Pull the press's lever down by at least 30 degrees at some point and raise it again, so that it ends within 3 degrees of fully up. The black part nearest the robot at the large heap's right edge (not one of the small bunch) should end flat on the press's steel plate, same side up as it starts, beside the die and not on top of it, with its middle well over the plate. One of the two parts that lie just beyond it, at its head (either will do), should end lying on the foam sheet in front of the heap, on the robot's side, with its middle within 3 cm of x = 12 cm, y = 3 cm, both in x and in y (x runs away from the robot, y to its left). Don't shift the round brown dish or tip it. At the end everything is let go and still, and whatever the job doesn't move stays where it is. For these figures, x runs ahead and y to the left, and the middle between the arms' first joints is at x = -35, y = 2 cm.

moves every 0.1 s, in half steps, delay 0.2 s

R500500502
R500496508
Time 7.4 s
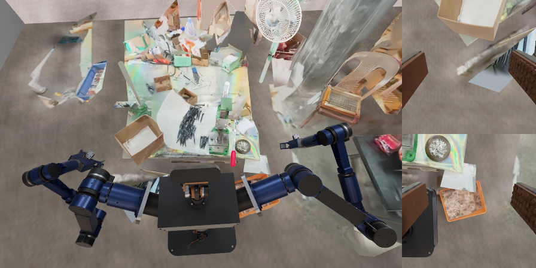C563 R611759359498595530600500507075 L353760345501587550583527451074

R497494514500502498500
R495492522500504498500
R490492527500504496500
R484492529500504496500
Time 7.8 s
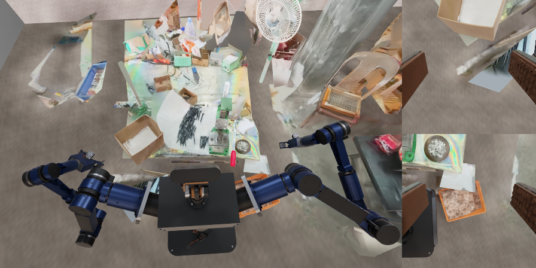C563 R610759361500596529600498505075 L353760345501587550583527451074

R478492533500504496500
R472494536
R462496538500504498500
R452500537500506498500
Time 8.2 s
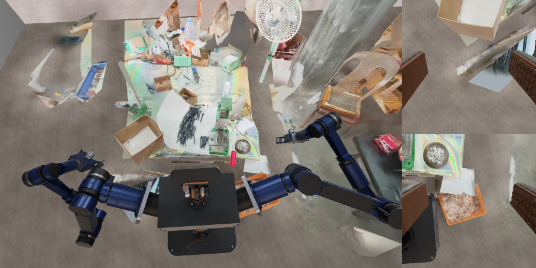C563 R606757368504595530600496501075 L353760345501587550583527451074

R442504533
R434510528498502498500
R424516524496504500500
R417524517
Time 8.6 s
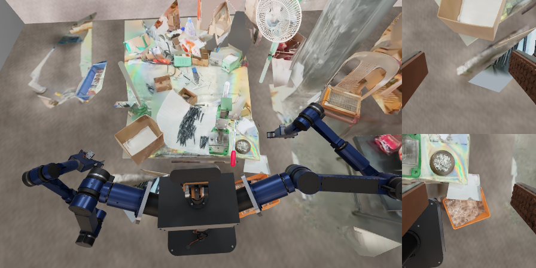C563 R594758375506596529600495496075 L353760345501587550583527451074

R411530507496502502500
R406534496494502502500
R407538487492502502500
R407542477492502504500
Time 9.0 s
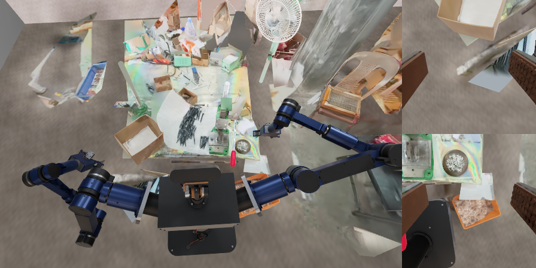C563 R576764376506596526600496493075 L353760345501587550583527451074

R410544469492502504500
R414544461492502504500
R420542455490502503500
R429540454490500501500
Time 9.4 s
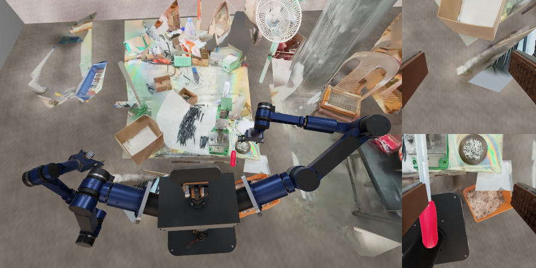C563 R557774370504598520600498490075 L353760345501587550583527451074

R439536454492500502500
R448532457492502502500
R460524464494502502500
R471516474496500502500
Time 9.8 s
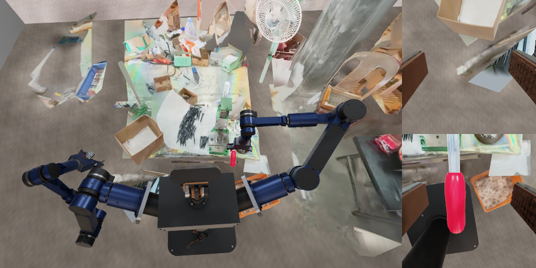C563 R544782360503599513599499489075 L353760345501587550583527451074

R483510487
R492502498
R496498502
R498498504
